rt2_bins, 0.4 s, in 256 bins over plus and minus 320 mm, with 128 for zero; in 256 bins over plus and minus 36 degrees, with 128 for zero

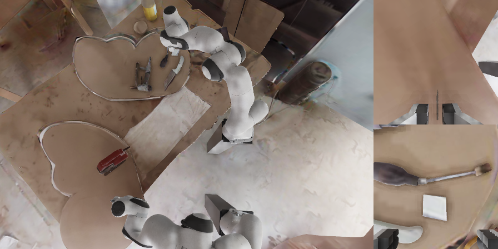R 451 -869 180, -3 -4 -100, -8 -100 5, 78. L 626 203 58, 3 3 -100, -100 9 -2, 14. Camera 304 2 1289, 2 -25 -97, -100 -7 0

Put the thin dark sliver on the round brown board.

0 128 128 128 128 128 128 1 128 128 154 128 128 128 0
